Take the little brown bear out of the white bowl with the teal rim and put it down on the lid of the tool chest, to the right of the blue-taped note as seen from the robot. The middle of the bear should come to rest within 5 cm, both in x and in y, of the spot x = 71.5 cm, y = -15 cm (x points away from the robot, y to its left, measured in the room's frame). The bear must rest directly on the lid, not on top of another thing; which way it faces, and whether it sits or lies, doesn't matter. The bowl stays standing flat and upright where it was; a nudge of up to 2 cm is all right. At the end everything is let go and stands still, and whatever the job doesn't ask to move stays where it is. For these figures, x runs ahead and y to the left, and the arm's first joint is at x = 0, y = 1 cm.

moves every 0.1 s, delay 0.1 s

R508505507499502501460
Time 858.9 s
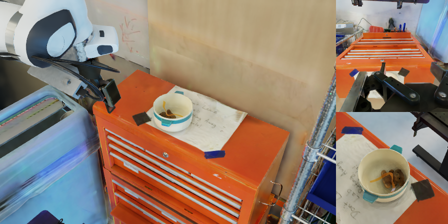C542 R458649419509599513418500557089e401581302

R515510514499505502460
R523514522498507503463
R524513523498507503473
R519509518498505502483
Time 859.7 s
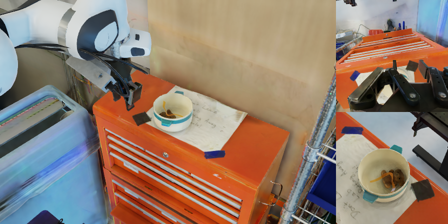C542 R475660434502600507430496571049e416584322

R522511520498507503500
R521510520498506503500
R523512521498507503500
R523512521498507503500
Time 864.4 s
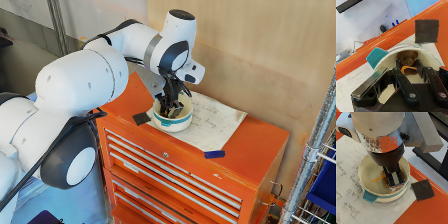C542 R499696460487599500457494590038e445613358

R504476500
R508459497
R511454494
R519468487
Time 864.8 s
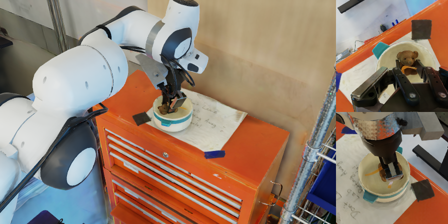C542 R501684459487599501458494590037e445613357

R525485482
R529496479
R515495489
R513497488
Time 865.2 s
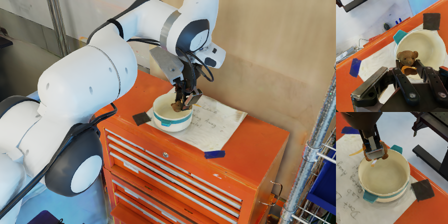C542 R512677451487599500458494590037e449614355

R518503484
R529505475
R517502485
R513502488501500500490
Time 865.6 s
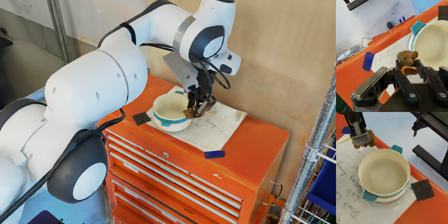C542 R521678444487599500458494590037e452614352

R518504485
R528506475
R517504485
R513505489501499500490
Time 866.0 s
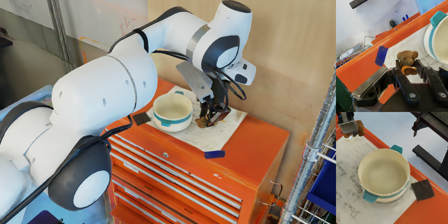C542 R530680436487599501458494591037e455613350

R518507486
R529510476
R518506485
R513507490
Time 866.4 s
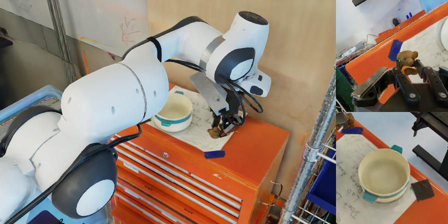C542 R538683429488599501458494590037e457614348

R517510488
R525515480
R518511487
R508509495
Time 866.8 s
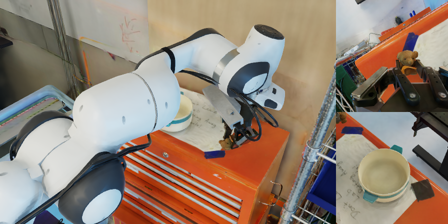C542 R546689422487599501458494590037e461617346

R504510498
R507514494
R507512495
R504507497
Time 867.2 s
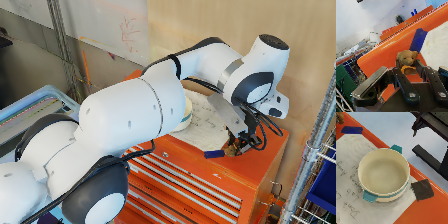C542 R548693421488599501457494590034e462618346

R503506498501500499469
R503506498501500499479
R502506497501500500489
R502506496500500501492
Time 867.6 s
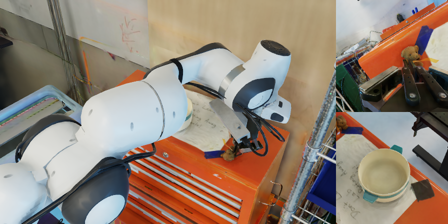C542 R549695420489599502458494590008e462618345

R503508496500500501493
R503508497500500500493
R502507498
R502507498
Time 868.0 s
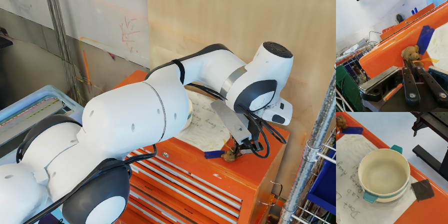C542 R550695420488599502458493590007e463618345

R502507498
R502507498
R502507498
R502507498
R502507498
R502506498499499500514
R502505498499499500512
R502502498499500500514
R501495500500500500505
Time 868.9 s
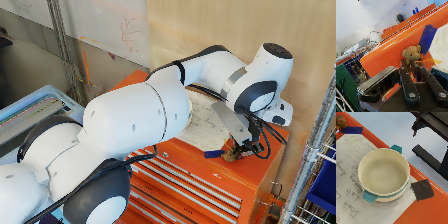C542 R550696419488599501457494590018e463619345

R501487500500500500506
R501484500
R500479499500500500540
R499476498500500500539
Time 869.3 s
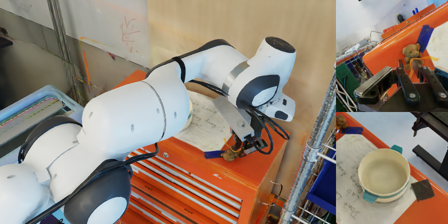C542 R551691419488599501457494590027e463619345

R498474498500500500538
R497473498500500501528
R498485499500500501519
R500497500500500500510
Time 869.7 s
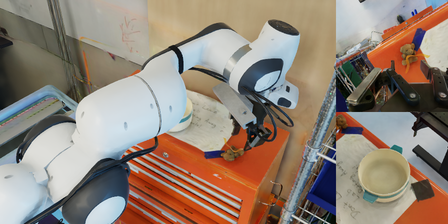C542 R550681418488599501457494590060e463618345

R501504501
hold
hold
hold
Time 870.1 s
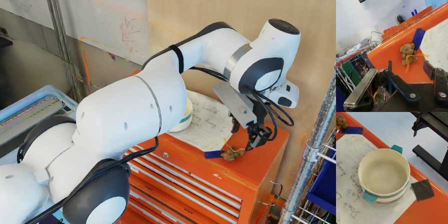C542 R550681418488599501457494590065e463618345

hold
hold
hold
hold
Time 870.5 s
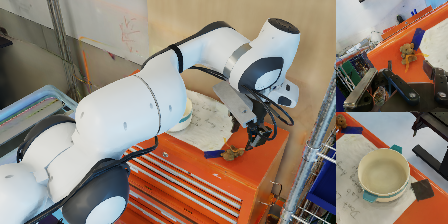C542 R550681418488599501457494590065e463618345

hold
hold
hold
hold
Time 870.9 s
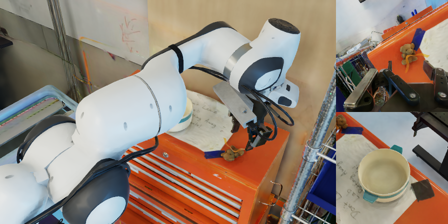C542 R550681418488599501457494590065e463618345

hold
hold
hold
hold
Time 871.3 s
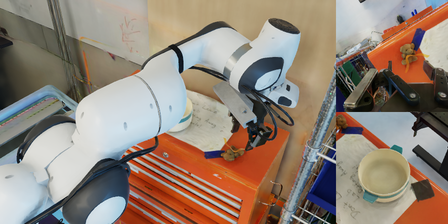C542 R550681418488599501457494590066e463618345

done
